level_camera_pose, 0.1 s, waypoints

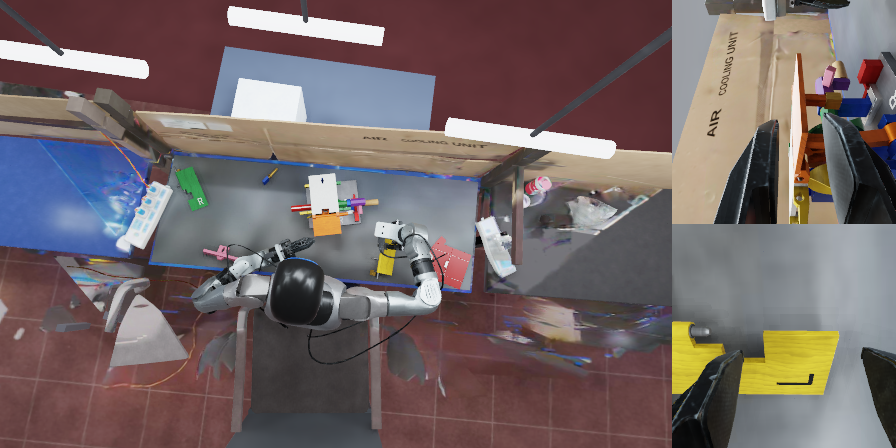R 179 1221 145, -33 94 6, 18 0 98, 59. L -76 1145 122, 93 0 37, 0 100 0, 20. Camera 1270, 0 99 15, 100 0 0
R545805286467594506518500598059 L481786281593500537500600500020

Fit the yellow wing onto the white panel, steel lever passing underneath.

R544807286466594506519500598060 L481786280593499536500600500021
